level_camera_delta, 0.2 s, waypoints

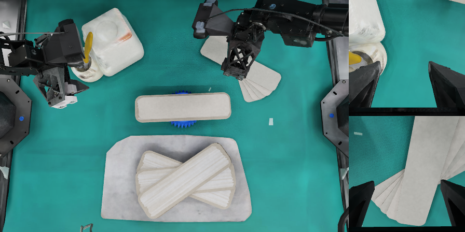R 152 720 294, -3 100 2, 33 0 95, 70. L -211 668 227, 44 89 12, 28 -1 -96, 49. Camera 811, 0 98 20, 100 0 0

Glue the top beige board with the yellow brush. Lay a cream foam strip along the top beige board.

R485499525499511498501 L482497526501491496501
